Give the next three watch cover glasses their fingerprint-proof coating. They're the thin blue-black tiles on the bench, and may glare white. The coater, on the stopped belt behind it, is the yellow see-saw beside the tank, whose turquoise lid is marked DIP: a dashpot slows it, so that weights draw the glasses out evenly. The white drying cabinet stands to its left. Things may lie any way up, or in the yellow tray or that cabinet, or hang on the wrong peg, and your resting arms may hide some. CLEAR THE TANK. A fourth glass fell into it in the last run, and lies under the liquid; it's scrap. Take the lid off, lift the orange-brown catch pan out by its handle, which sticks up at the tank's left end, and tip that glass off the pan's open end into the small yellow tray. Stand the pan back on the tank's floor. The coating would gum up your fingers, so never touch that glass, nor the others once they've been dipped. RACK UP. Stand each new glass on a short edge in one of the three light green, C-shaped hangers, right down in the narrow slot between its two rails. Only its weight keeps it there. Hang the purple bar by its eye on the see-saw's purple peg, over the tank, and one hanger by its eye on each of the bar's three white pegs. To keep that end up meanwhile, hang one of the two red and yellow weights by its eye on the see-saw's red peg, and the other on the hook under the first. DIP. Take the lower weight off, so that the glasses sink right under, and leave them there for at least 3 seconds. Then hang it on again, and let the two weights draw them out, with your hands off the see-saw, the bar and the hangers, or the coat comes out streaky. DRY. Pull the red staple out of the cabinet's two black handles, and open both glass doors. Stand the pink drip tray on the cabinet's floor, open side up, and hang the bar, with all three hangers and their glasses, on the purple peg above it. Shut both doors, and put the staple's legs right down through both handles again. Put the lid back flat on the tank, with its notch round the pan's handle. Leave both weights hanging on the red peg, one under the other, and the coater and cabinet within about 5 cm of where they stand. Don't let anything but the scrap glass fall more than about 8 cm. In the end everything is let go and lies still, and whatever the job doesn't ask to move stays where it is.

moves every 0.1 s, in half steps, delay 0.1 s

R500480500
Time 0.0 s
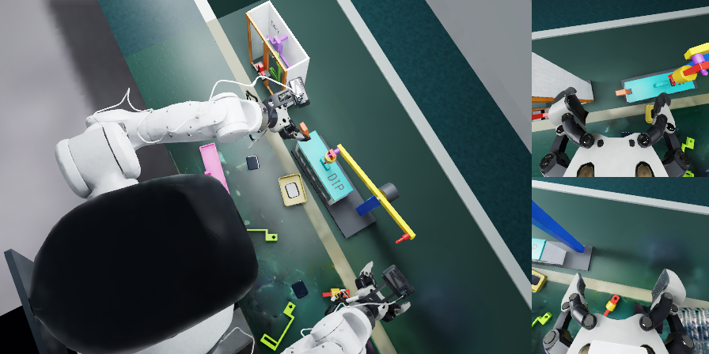C576 R578756249564559549561499421121e480749177 L521750359576562521528499404120e402735339

R500462500
R502436501501500498460
R503424499501500498460
R504448500501500498460
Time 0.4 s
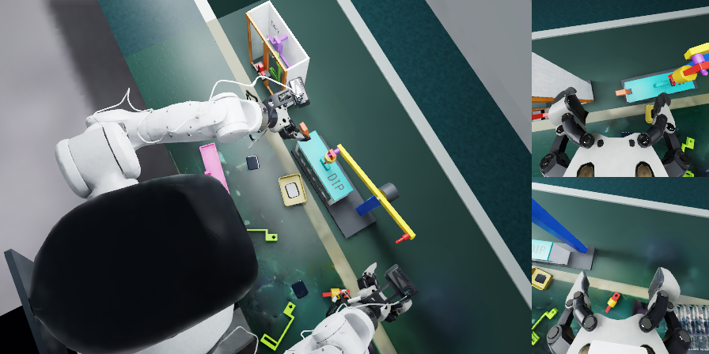C576 R577749249563560549561499421099e483749179 L521750359576562521528499404120e402735339

R506478501501500498466
R500500500500500500478
R500500500500500500491
hold
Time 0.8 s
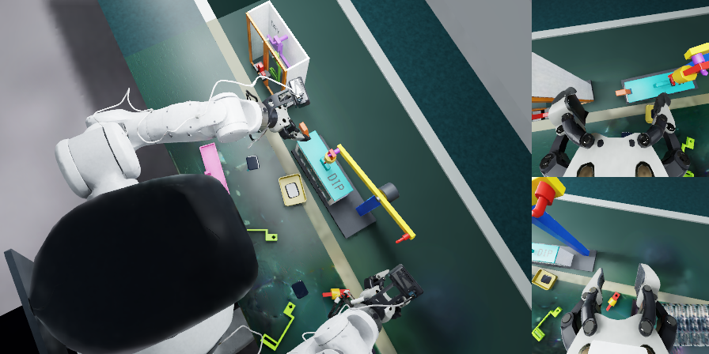C576 R578744250564559549561499421056e487749180 L521750359576562521528499404120e402735339

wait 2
R487504525498500504500
R471510548494500508500
R463510567493498510500
R464508569494498508500e532500530
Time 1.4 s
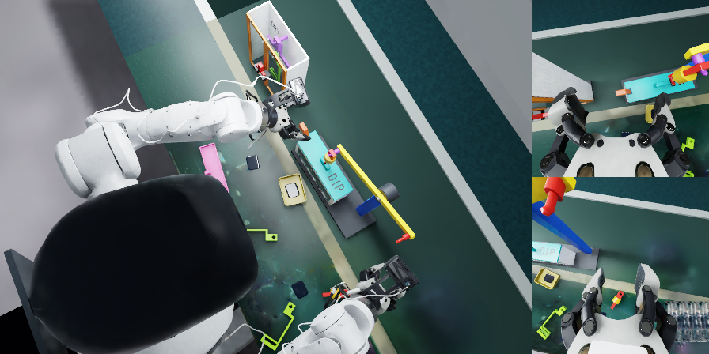C576 R575746255562563547561499420056e488749183 L521750359576562521528499404120e402735339

R463508571496498509500e532498530
R463510567495498506500
R465510567496498505500
R461510570498496505500
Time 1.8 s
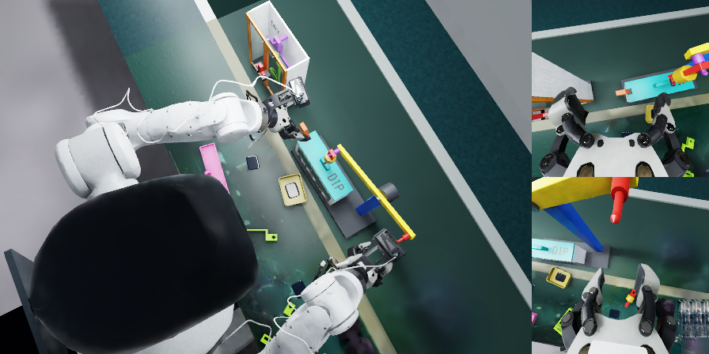C576 R568748268559568544560499420056e493749190 L521750359576562521528499404120e402735339

R475506546
R476506544
R471510553
R460512568
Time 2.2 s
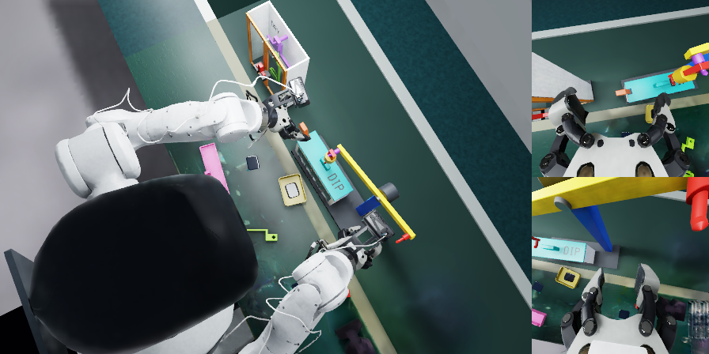C576 R562749278557570544561500421056e493750197 L521750359576562521528499404120e402735339

R476506544
R475504546
R472506556503500499500
R462510568503498497500e463500547
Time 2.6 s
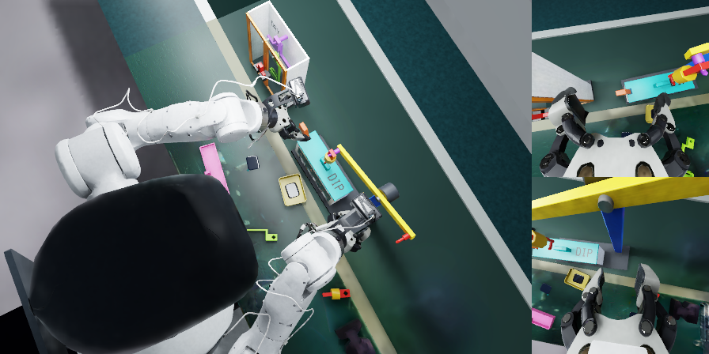C576 R556751288557569544561500421056e491750203 L521750359576562521528499404120e402735339

R476508542e462502535
R468512545503498499500
R469510554504500495500
R459514567505498494500
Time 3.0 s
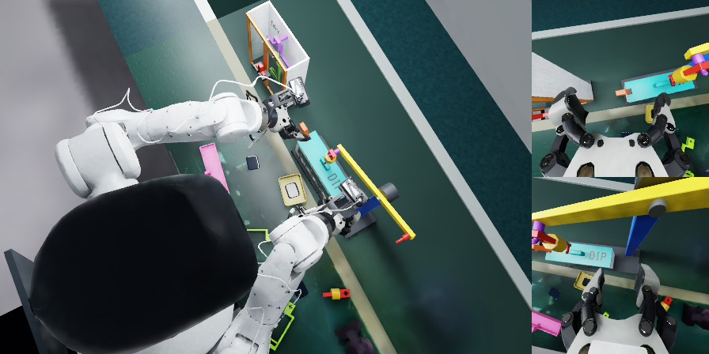C576 R551752298559567546561500421056e486750210 L521750359576562521528499404120e402735339

R474510543504498495500e468498523
R472510542504498495500e465498519
R469510554508500493500
R461514561508498493500
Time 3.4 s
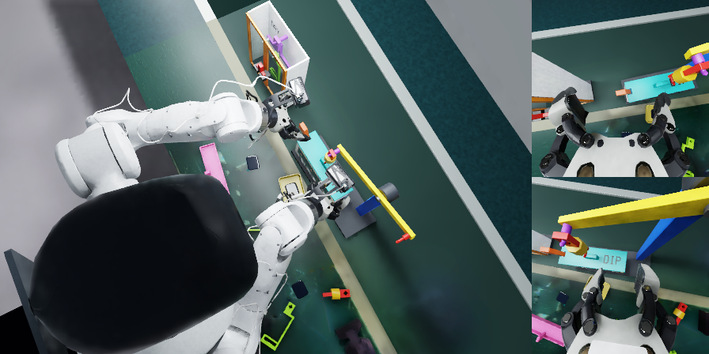C576 R546754308562562549561501421056e480749214 L521750359576562521528499404120e402735339

R473510540505498494500
R479508532505498494500
R481506533505500494500
R479508532502498495500e511498505
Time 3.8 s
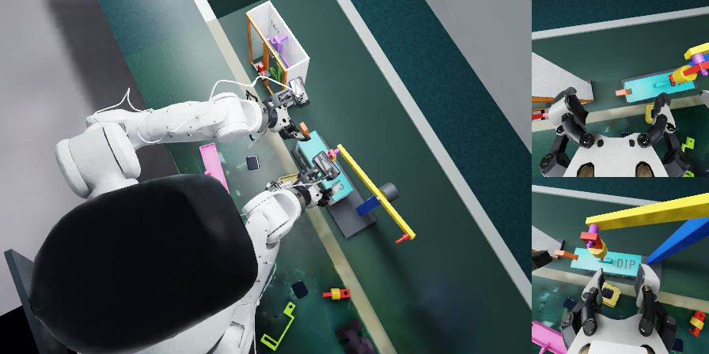C576 R541756317565556552562501421056e477749216 L521750359576562521528499404120e402735339

R483506527502498495500e517500501
R490502522503498493500
R490502517
R492502514503500497500
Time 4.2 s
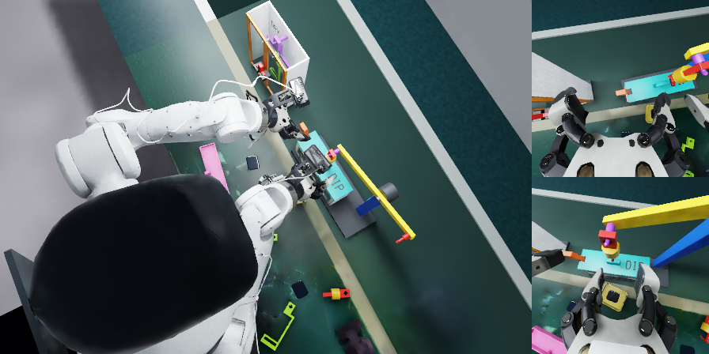C576 R538757322567552553562501422056e478748217 L521750359576562521528499404120e402735339

R493500515
R491502516501500498500
R489502515502500496500
R493500510e509500500
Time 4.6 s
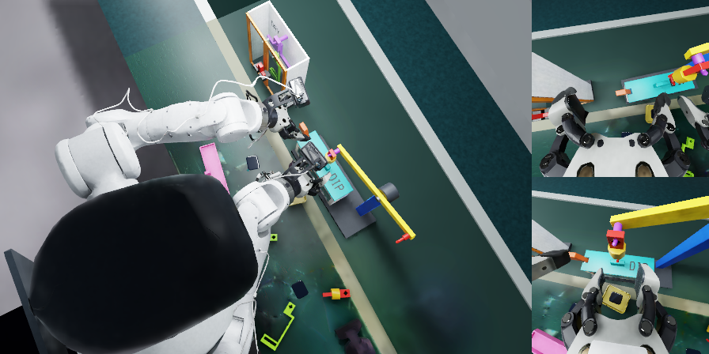C576 R537757324568550554562501421056e478748218 L521750359576562521528499404120e402735339

R498500505e510500498
R501500503
hold
hold
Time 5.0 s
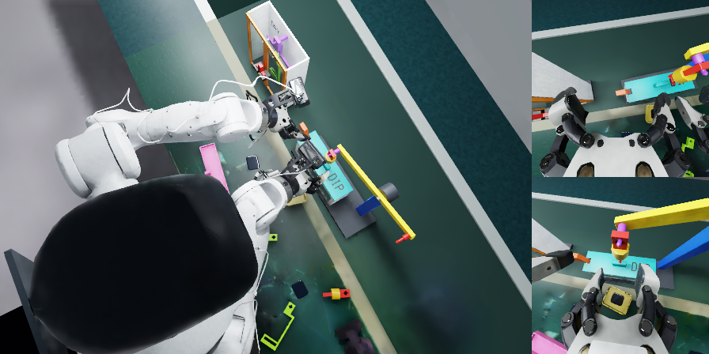C576 R536757325568549554562501421056e479748219 L521750359576562521528499404120e402735339

hold
R513498510
R523498517
R527494519
R521496516502498501500
R518496513
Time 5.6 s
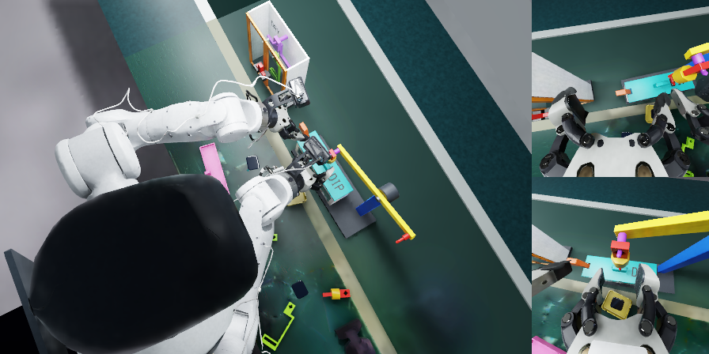C576 R540757328568550554562501422056e481747221 L521750359576562521528499404120e402735339

R516498509
R510498507e520496505
R510498507e523496504
R512498508
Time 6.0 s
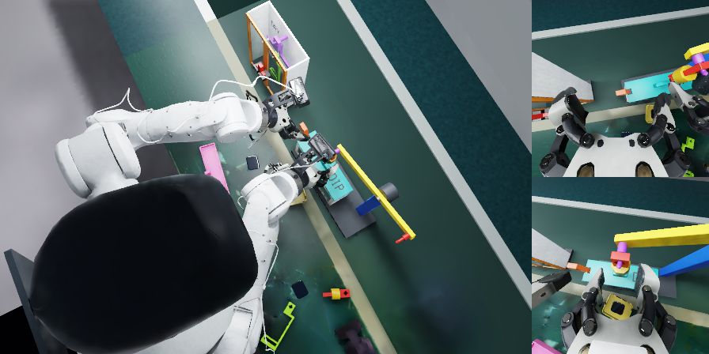C576 R542757330567549555563502422056e483746222 L521750359576562521528499404120e402735339

R511500509
R510498507
R507498503500500500460
R502498501500500500460
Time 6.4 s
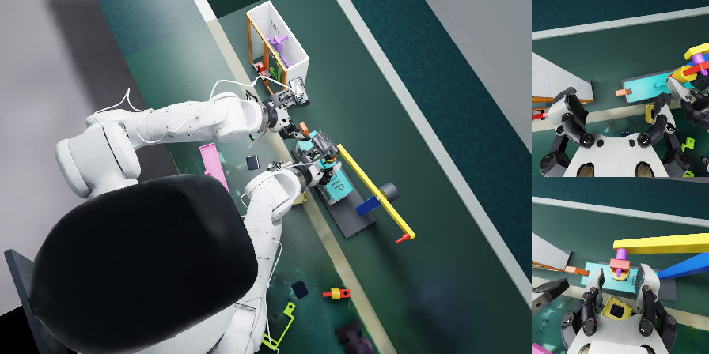C576 R544757331567549555563501422049e485746223 L521750359576562521528499404120e402735339

R499498502500500500460
R499498502500500500469
R500498500500500500469
R500500500500500500469
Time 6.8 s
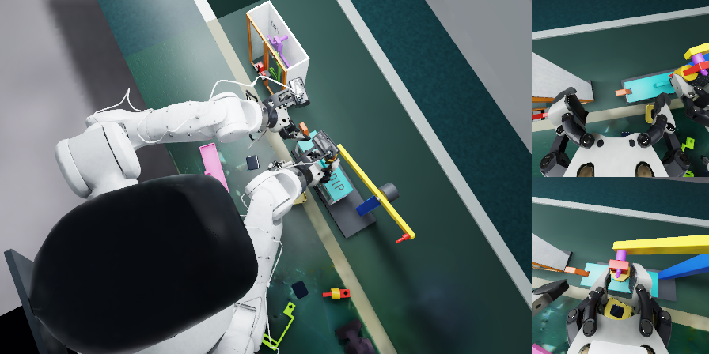C576 R544757331567550555563501422032e485745224 L521750359576562521528499404120e402735339

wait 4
R496496498
R493492497
R489492495
R487496494
R486498492
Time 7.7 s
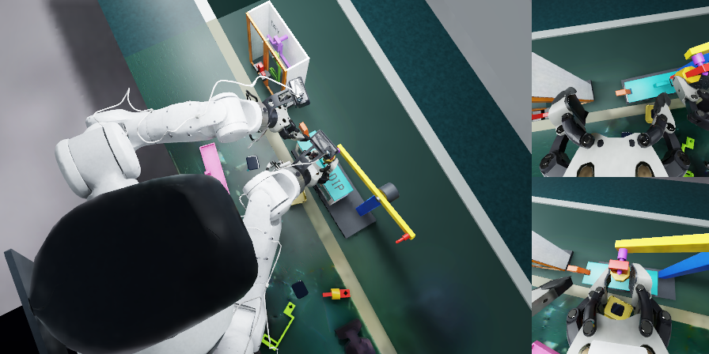C576 R543756331567550555563501422032e485746223 L521750359576562521528499404120e402735339

R492500494
R492500494
R491500491
R487498490
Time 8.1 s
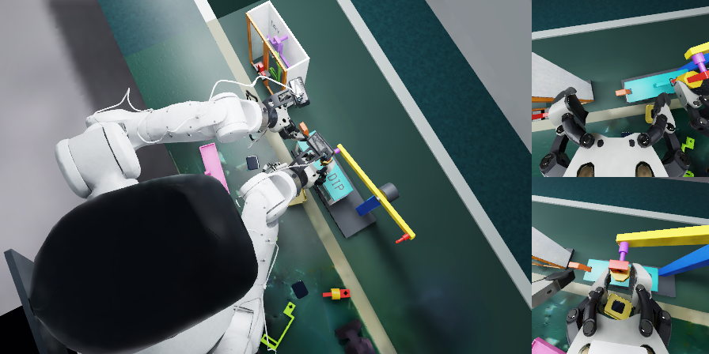C576 R541756330567550555563501422032e484746222 L521750359576562521528499404120e402735339

R493498492
R497500497
hold
hold
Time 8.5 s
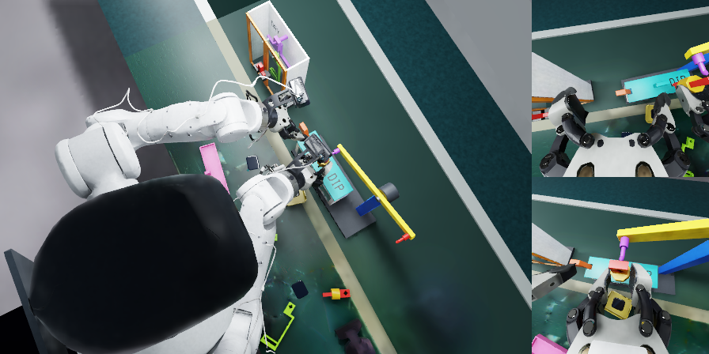C576 R539756329567550555563501422032e483747221 L521750359576562521528499404120e402735339

hold
R488494477
R479490455500502500490
R497486444500504500490
R521482439
R535476437500504500490
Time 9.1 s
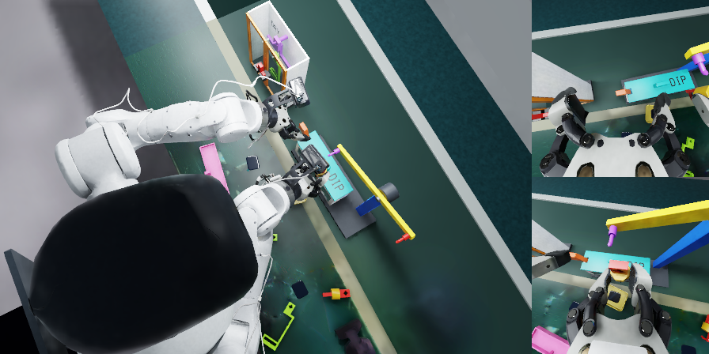C576 R538754320568550554562501421032e482749215 L521750359576562521528499404120e402735339

R523484460e489506480
R522486462503504499490e487504481
R526484448
R536478435500504500490
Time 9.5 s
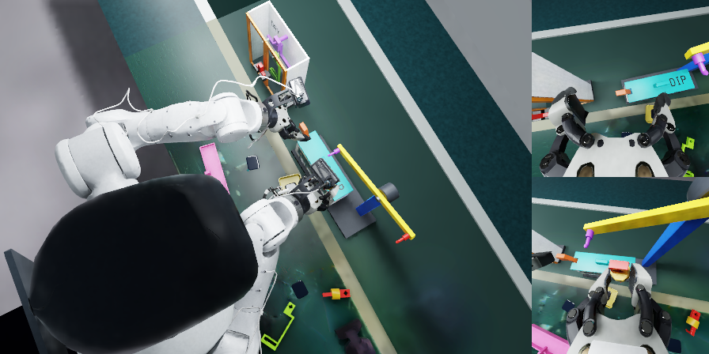C576 R543751311569550553560502420032e482750209 L521750359576562521528499404120e402735339

R524484458
R523484460500504500490
R528482449
R537478438500506500490
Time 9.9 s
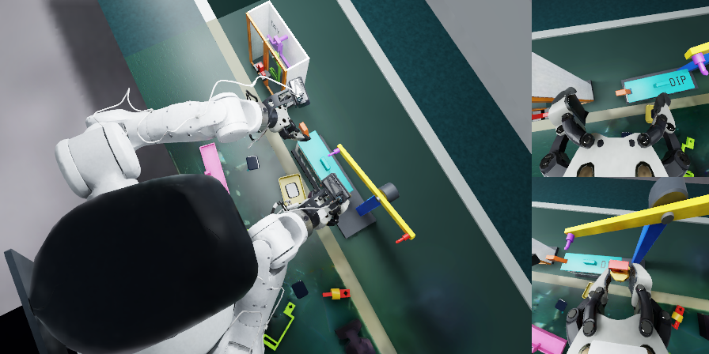C576 R548747301570550551558502419032e483751204 L521750359576562521528499404120e402735339

R524486458e491502485
R523486460e487502485
R529482447500504500490
R537476433501506498490
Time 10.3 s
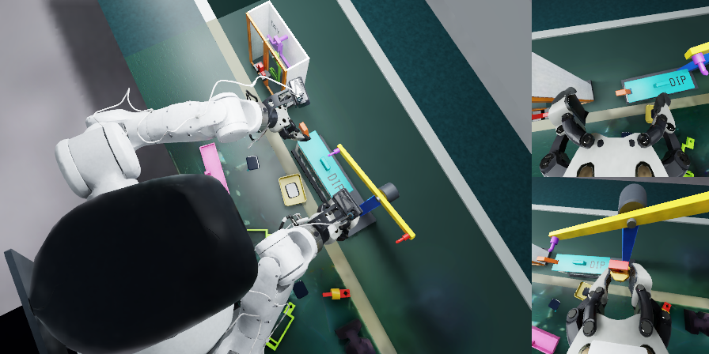C576 R554744291571550549556501417032e483751199 L521750359576562521528499404120e402735339

R524484458
R524486458498504499490
R528484449e498500486
R533478442500504500490e494500484
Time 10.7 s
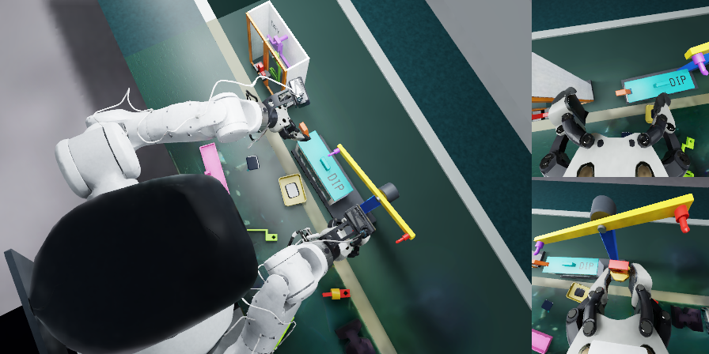C576 R559740281572550547554501416032e484751194 L521750359576562521528499404120e402735339

R524484456
R524488471500504500490
R527490479
R527488484
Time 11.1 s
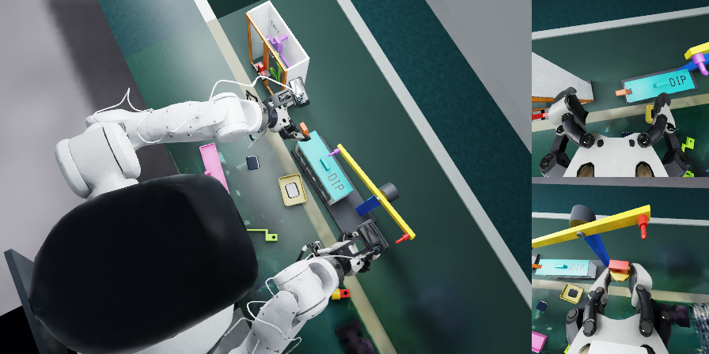C576 R564737274573550546552501415032e484751193 L521750359576562521528499404120e402735339

R524490487
R518494490e499500511
R515494491e497500512
R514496493500502500490
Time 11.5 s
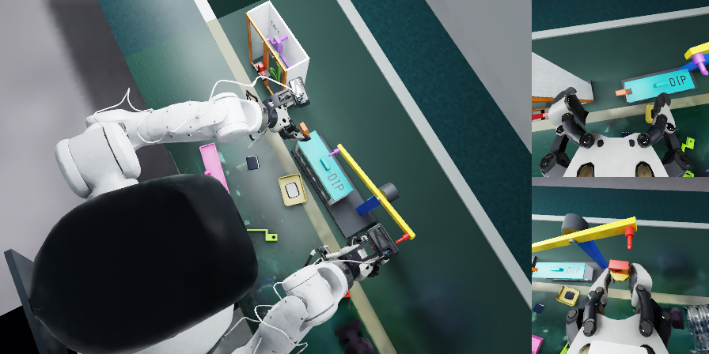C576 R568736271574550546552501415032e486751193 L521750359576562521528499404120e402735339

R515496491
R514494493
R511496494
R506498496
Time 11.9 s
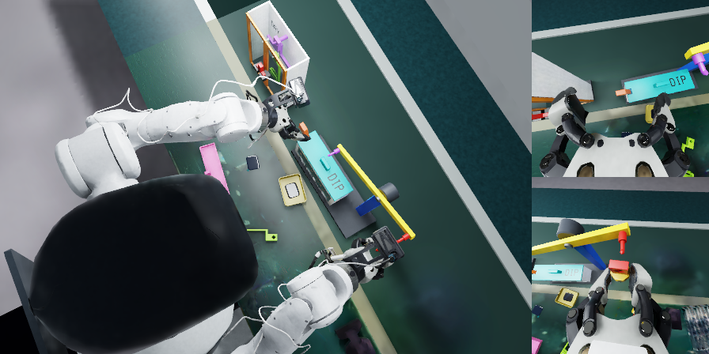C576 R571735270574550545551501414032e487751194 L521750359576562521528499404120e402735339

hold
hold
hold
R505502502
R511504505501498503490
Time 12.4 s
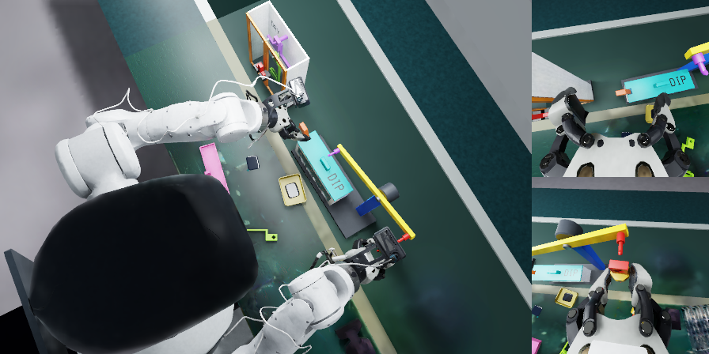C576 R571735270574550545551501414032e487751194 L521750359576562521528499404120e402735339

R513504506
R512500503
R511498505
R512498508
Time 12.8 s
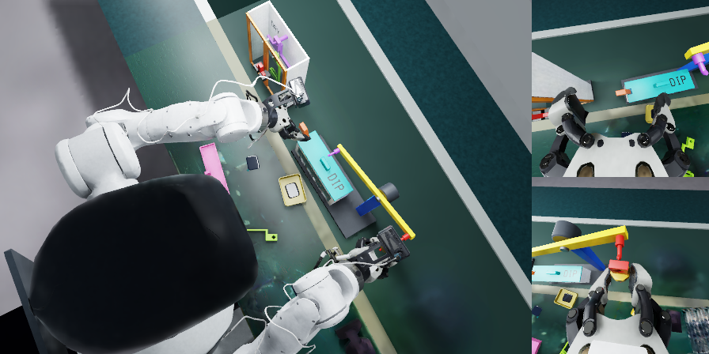C576 R573736271573551546552502415032e489750195 L521750359576562521528499404120e402735339

R514498508
R512498508
R512498508
R514498508
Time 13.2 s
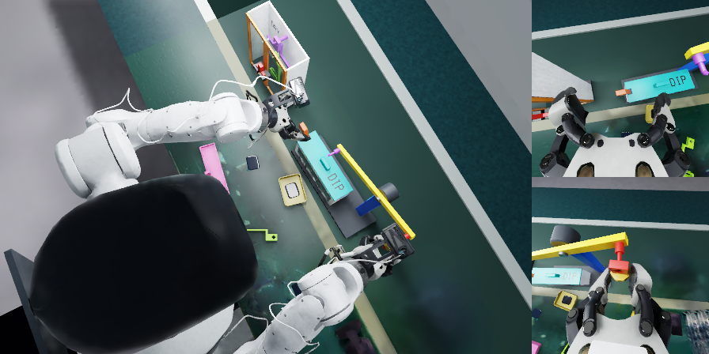C576 R575736272573551546552502415032e491750196 L521750359576562521528499404120e402735339

R514498508
R514498508
R510498507
R505500502
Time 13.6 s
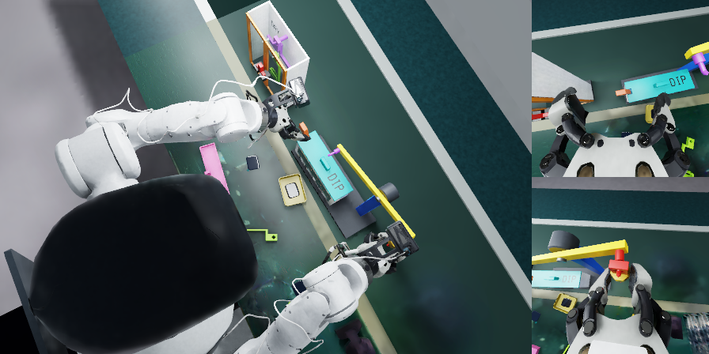C576 R578736273573551545552502415032e492750198 L521750359576562521528499404120e402735339

hold
R502504501
R500506500
hold
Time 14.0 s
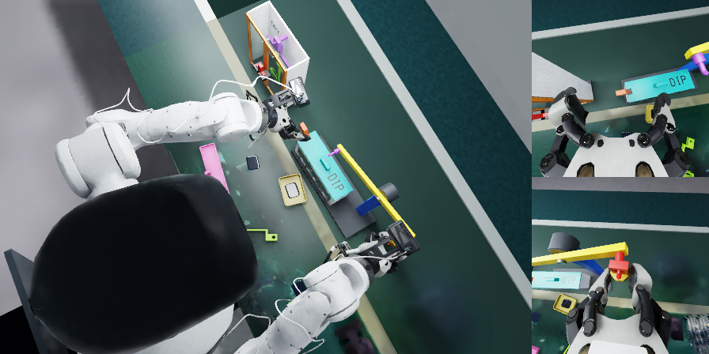C576 R578736274573551546552502415032e492750198 L521750359576562521528499404120e402735339

hold
hold
hold
R502500501500498500514
R502500501500498500514
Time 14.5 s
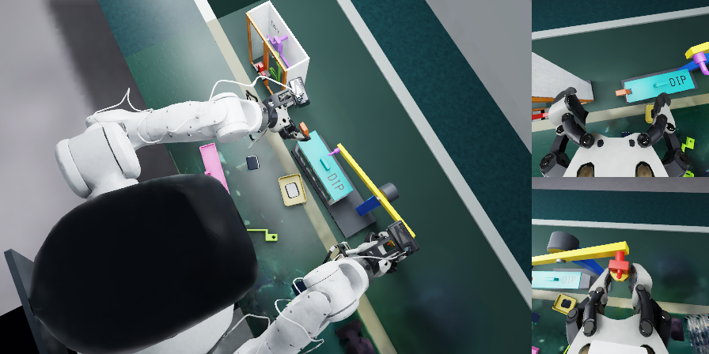C576 R578736274573551546552502415032e492750198 L521750359576562521528499404120e402735339

R500500500500500500511
hold
hold
hold
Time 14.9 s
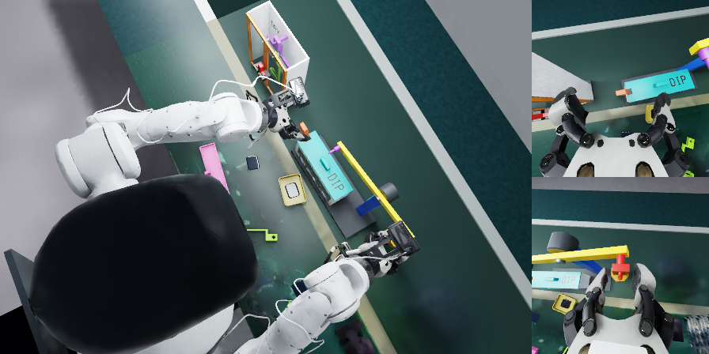C576 R579736274573551546553502415044e492750198 L521750359576562521528499404120e402735339

hold
R475500487
R453500472
R449522462499500502511
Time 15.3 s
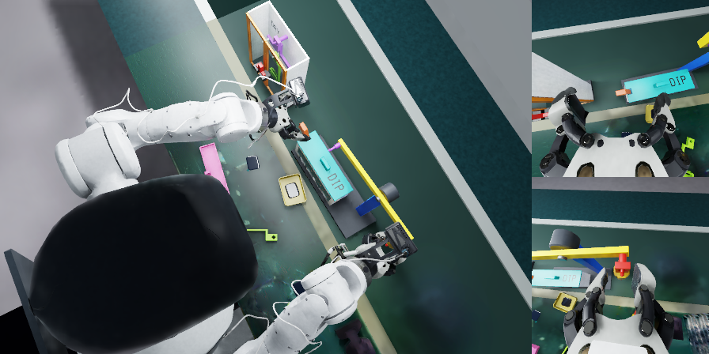C576 R576736272573550546553502415044e490750196 L521750359576562521528499404120e402735339

R457544459498498505511
R465548462495498506506
R476550465494498508500
R481560469492496512500
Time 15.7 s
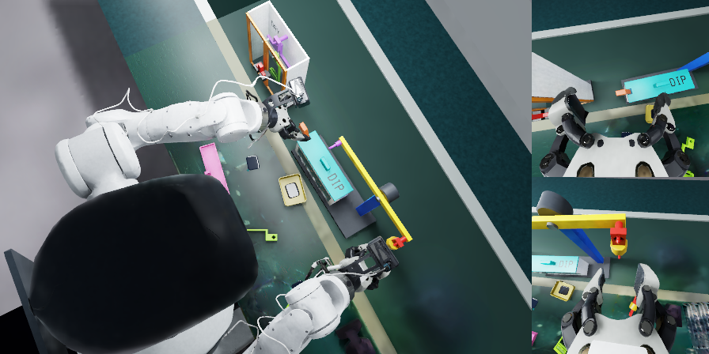C576 R568743265570554546554502416054e481751187 L521750359576562521528499404120e402735339

R485568465490496513500
R485568465487496518500
R484568464484496521500
R487554470485498518500
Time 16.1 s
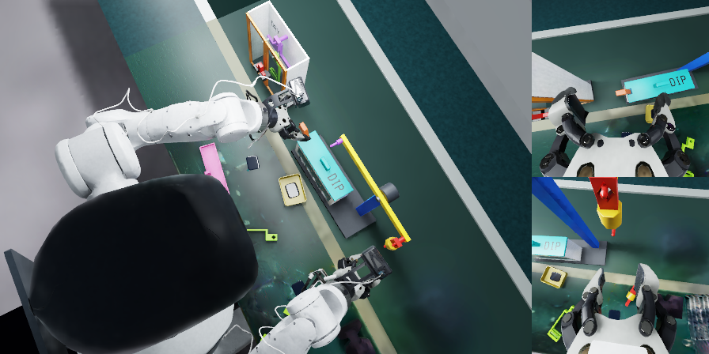C576 R564756259562565544556502417054e478750181 L521750359576562521528499404120e402735339

R485554471483498523500
R484558468480498528500
R487550470480500528500
R488546473479502528500
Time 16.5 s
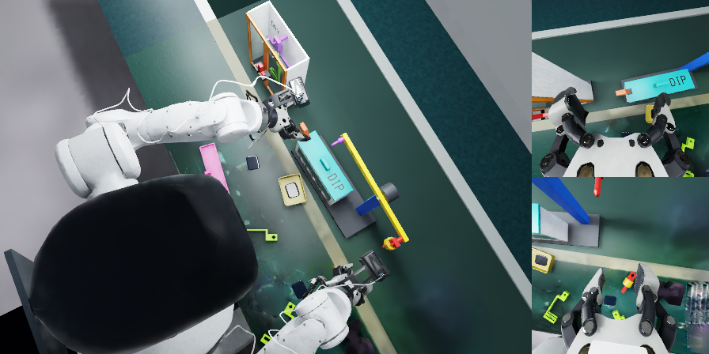C576 R560768252548580536557502418054e483748178 L521750359576562521528499404120e402735339

R491540476480504528500e697402368
R498542462472502527500e683384399
R503534464474506523500
R502526477478508525500
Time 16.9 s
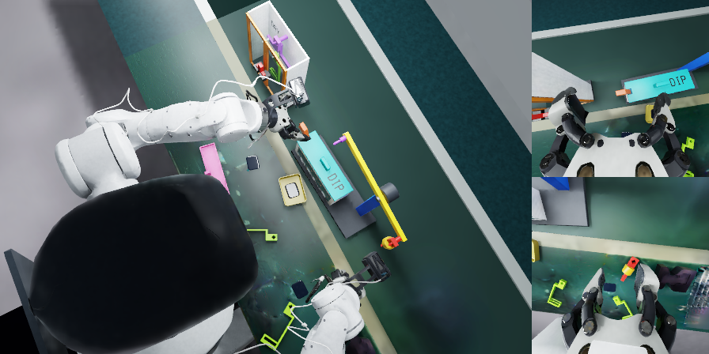C576 R556777248528593523553504415054e511734164 L521750359576562521528499404120e402735339

R498524481481512527500e587426507
R503520479482514525500
R504518482484516526500
R500518487486518526500
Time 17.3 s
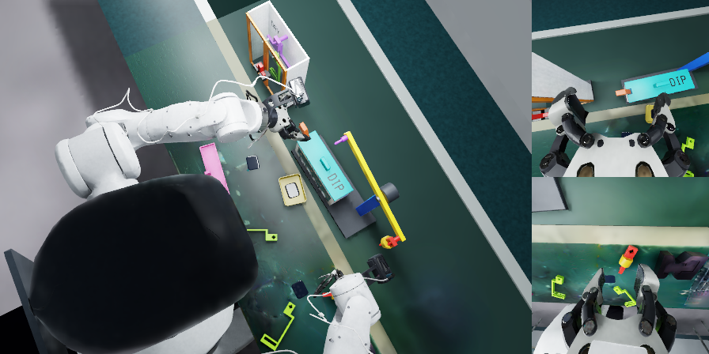C576 R553782244509599508545504411054e527721165 L521750359576562521528499404120e402735339

R500514485486518526500
R497512488488520527500e536464523
R500510491490522526500
R502510492492522523500
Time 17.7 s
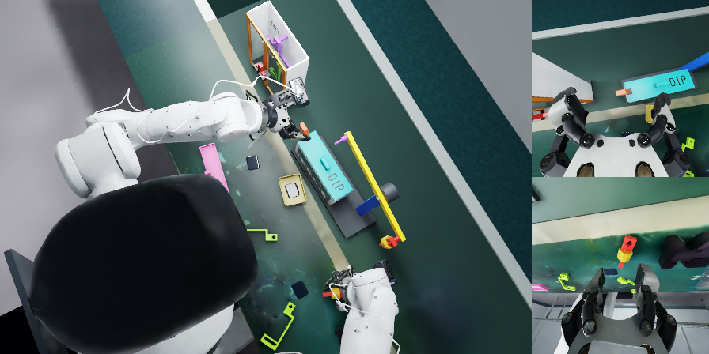C576 R552785242488599500531504405054e534714169 L521750359576562521528499404120e402735339

R501506494496514514500
R498506495495514515500
R494508495494520523500e518482519
R497510492493524525500
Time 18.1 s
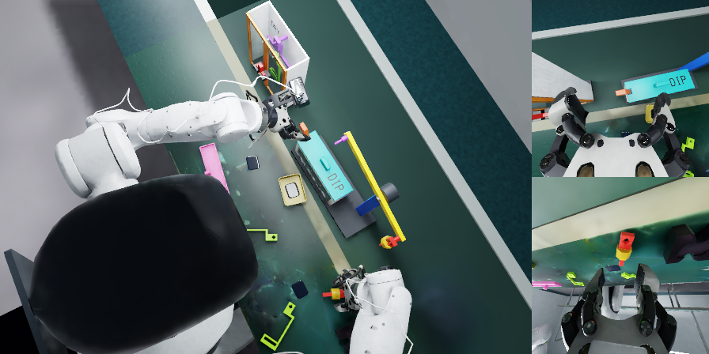C576 R550787241473596498518504402054e537712172 L521750359576562521528499404120e402735339

R500508491491526524500
R500504496495516515500
R505502498
hold
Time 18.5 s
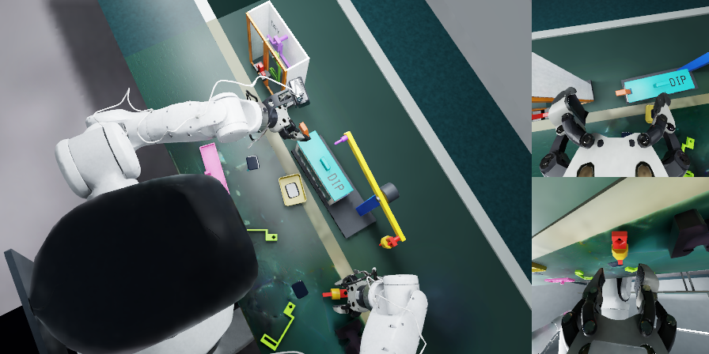C576 R550788239460591499505501400054e539710175 L521750359576562521528499404120e402735339

hold
hold
hold
R499518502
R497534501
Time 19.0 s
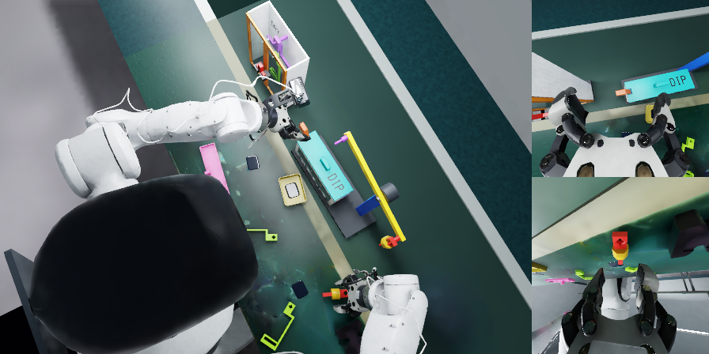C576 R550789240460592499505501400054e539710175 L521750359576562521528499404120e402735339

R492536498
R494530499e505498509
R496524500e508490510
R502518496498496499500
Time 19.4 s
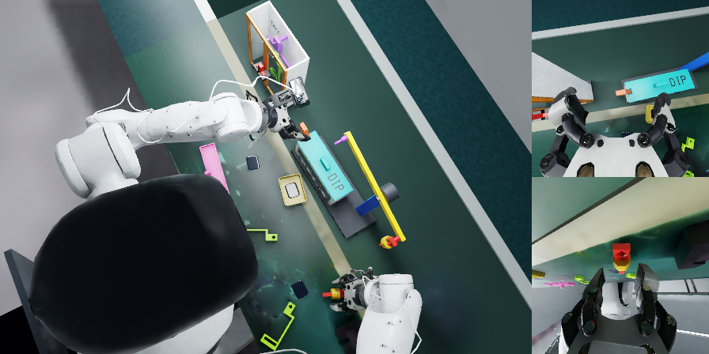C576 R549795240460592500504501400054e539711177 L521750359576562521528499404120e402735339

R501512498
R500512500
R500514500
R500516500e507490508
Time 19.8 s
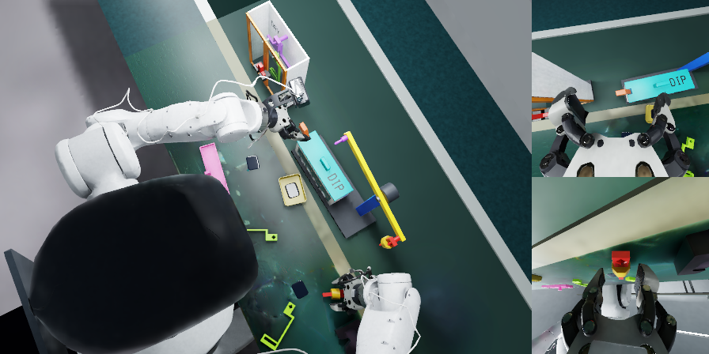C576 R549798240460592499506501400054e540711178 L521750359576562521528499404120e402735339

R500514500e509484509
R504506495498500499460
R503502499500500500460
R500500500500500500460
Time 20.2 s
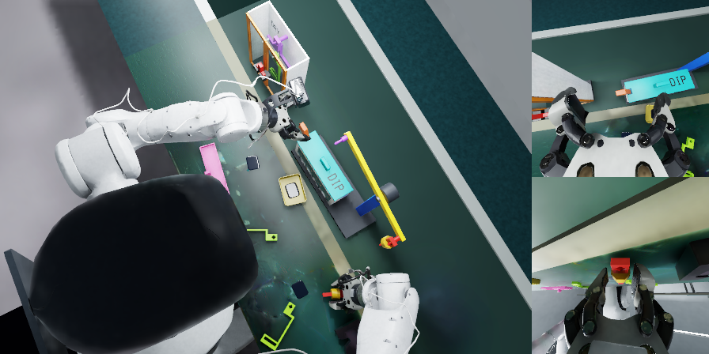C576 R549800240460592498505501400037e541709180 L521750359576562521528499404120e402735339

R500500500500500500470
R500500500500500500469
R500500500500500500469
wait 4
R502474501502498496490
R501446503502498495490
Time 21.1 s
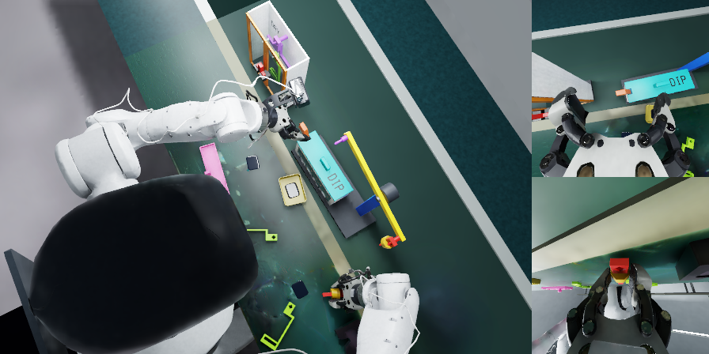C576 R549799240460592498506501400032e541708179 L521750359576562521528499404120e402735339

R508444510506496481490
R512456517510492469490
R509470513511490466490
R514478508509490465490
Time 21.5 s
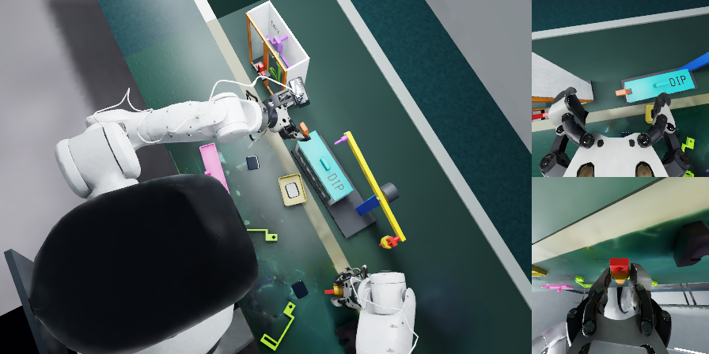C576 R551791243475597503509505401032e543699174 L521750359576562521528499404120e402735339

R510484511509492467490
R507484514509490467490
R508482512509490467490
R507484514510492467490
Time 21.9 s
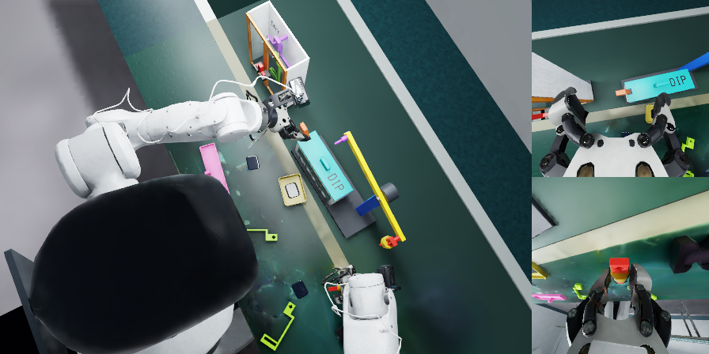C576 R553788245500600509517509402032e543691170 L521750359576562521528499404120e402735339

R509484515510490467490
R505486513510490467490
R506486516510492467490
R502486514510492467490e499496497
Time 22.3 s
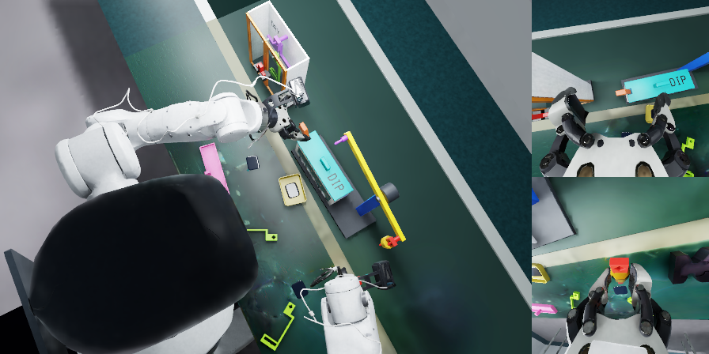C576 R556785249524595518526511404032e542689167 L521750359576562521528499404120e402735339

R504486515509492467490
R503486517510490467490
R506484520510490467490
R504486520510492469490
